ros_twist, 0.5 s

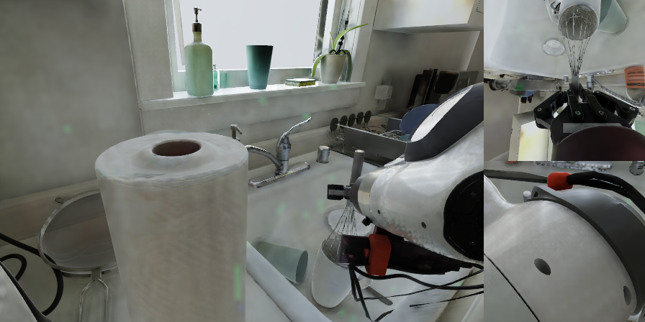R 431 154 100, 62 -63 -46, 70 71 -2, 19. Camera 211 608 362, 73 -55 -40, -60 -80 1

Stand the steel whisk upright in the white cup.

twist: {linear: {x: 0.000, y: 0.001, z: -0.013}, angular: {x: 0.00, y: 0.00, z: 0.00}}
gripper: {position: 0.000}
